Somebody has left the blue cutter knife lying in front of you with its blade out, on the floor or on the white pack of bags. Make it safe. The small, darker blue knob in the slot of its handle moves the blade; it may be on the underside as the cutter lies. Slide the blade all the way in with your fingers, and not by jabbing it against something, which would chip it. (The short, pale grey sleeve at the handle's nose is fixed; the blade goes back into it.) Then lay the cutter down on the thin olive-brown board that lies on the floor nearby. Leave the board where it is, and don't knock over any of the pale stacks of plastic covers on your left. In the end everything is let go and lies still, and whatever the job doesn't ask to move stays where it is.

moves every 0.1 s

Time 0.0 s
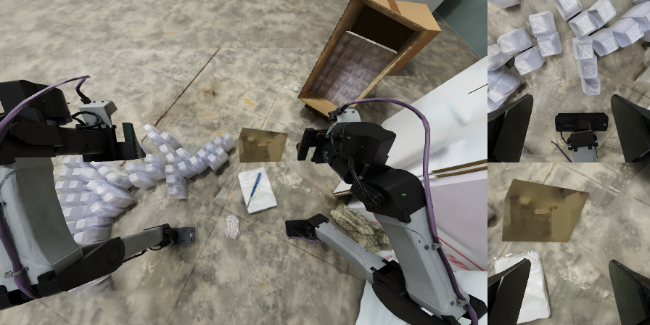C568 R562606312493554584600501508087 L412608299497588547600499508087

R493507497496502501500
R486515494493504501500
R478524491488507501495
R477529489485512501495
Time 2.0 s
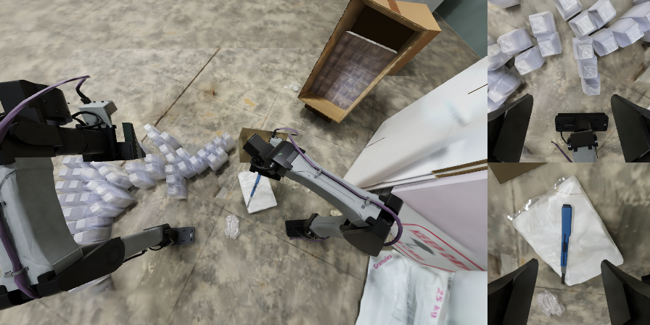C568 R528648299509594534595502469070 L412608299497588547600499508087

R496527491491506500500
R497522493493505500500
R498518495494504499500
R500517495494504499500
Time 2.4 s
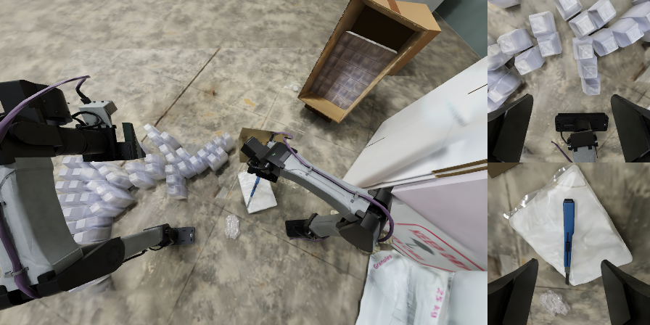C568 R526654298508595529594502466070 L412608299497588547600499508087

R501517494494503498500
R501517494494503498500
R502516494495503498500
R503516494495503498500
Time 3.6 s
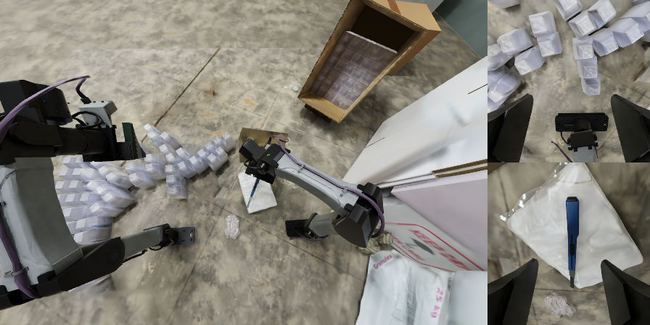C568 R524659297508597524593501463070 L412608299497588547600499508087

R505503496498501497500
R505501497
R505500497
R504500497
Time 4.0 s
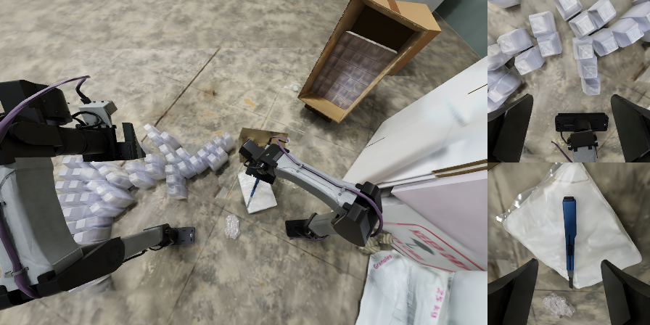C568 R524660297510597523593500463070 L412608299497588547600499508087

R503500498
R502500499
hold
hold
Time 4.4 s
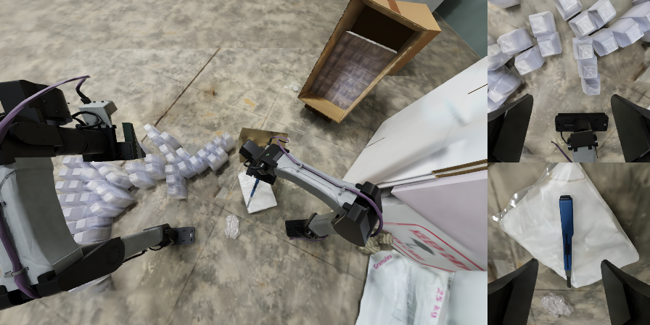C568 R525660296510597522593499462070 L412608299497588547600499508087

hold
R501505505501499501493
R501510508501499501493
R501515514502499502492
R497517519503498503500
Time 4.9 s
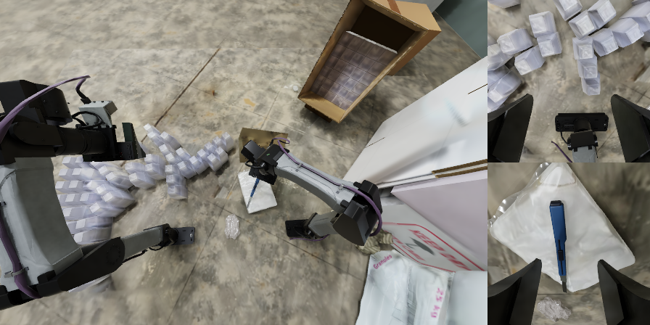C568 R528663297513597520592496461061 L412608299497588547600499508087

R494519522504497504493
R492519523505496505495
R491513519505496505500
R490511517505496505500
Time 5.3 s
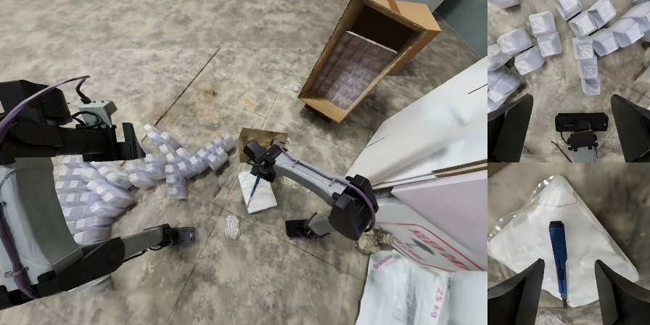C568 R529669300513597521592496461056 L412608299497588547600499508087

R490510516505496505500
R491512515504497505500
R492510513504497504500
R491508512504497504500
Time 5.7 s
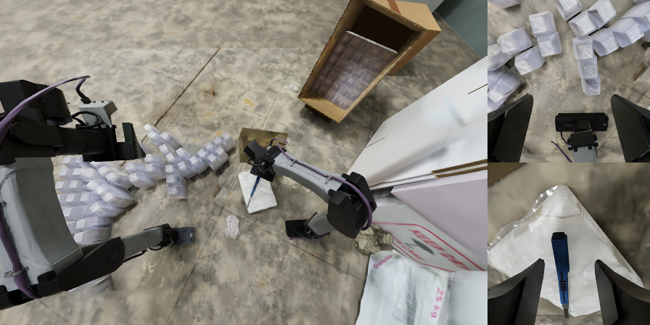C568 R529672302512597522592498461056 L412608299497588547600499508087

R490507510504497504500
R491508509503497504500
R491510509503497504500
R491507509503497504500
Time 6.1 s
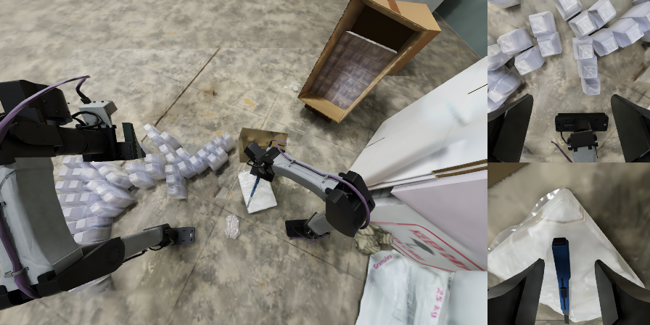C568 R529675302511597522592498462056 L412608299497588547600499508087

R491504509503497504500
R491501509503497504500
R491500508503497504500
R492500508502498503500
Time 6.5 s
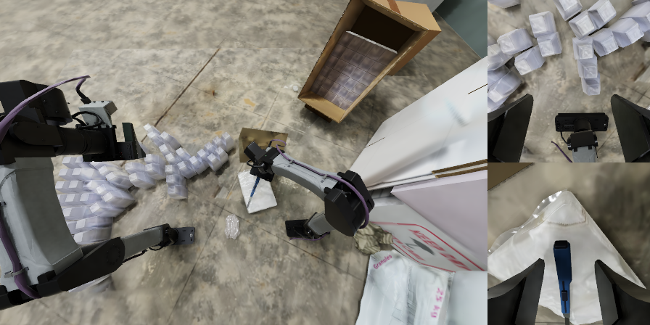C568 R528676303511597523593499462056 L412608299497588547600499508087

R492500507502498503500
R493500506502498503500
R494499505502498503500
R495498504
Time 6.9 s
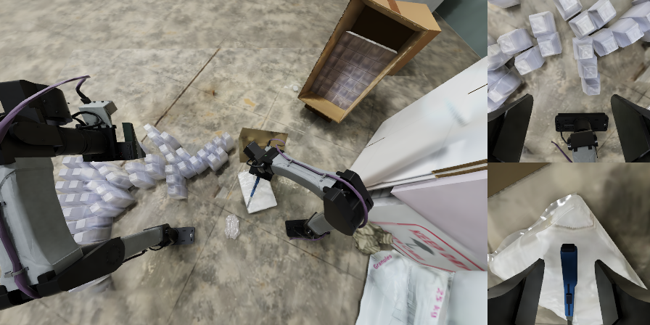C568 R527676304509597525593501464056 L412608299497588547600499508087

R498499502
hold
hold
hold
R501502499499501499493
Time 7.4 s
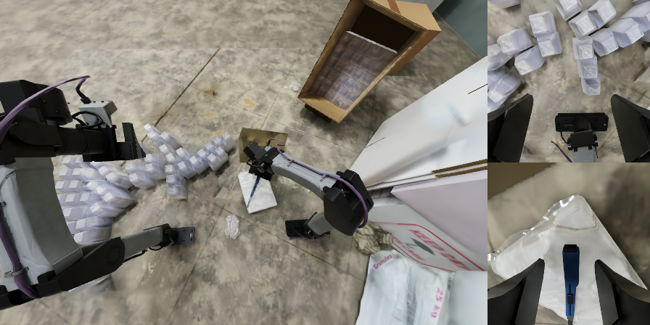C568 R527676304508597525593502464055 L412608299497588547600499508087

R501505498498501498493
R501505498498501498495
R501507498
R501507498498501498500
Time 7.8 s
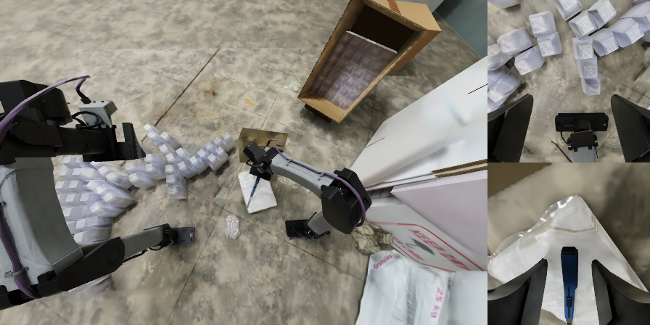C568 R527677304509597524593500464049 L412608299497588547600499508087

R501506499
R501508498498501498500
R502510497497501497500
R502509497497501497500
